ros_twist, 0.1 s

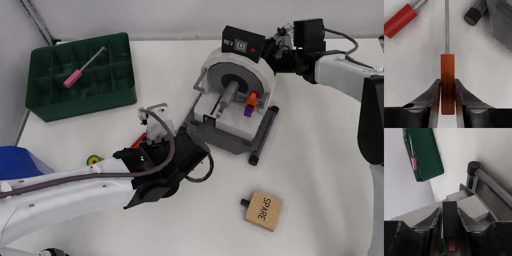R 519 -63 104, 37 83 -42, -18 -38 -91, 19. L 275 106 77, 73 13 -67, 24 -97 7, 16. Camera -3 6 703, 50 7 -86, 4 -100 -5

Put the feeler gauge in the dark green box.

right_twist: {linear: {x: 0.000, y: 0.000, z: 0.000}, angular: {x: 0.00, y: 0.00, z: 0.00}}
right_gripper: {position: 0.019}
left_twist: {linear: {x: 0.054, y: 0.050, z: 0.037}, angular: {x: 0.12, y: 0.04, z: 0.02}}
left_gripper: {position: 0.000}
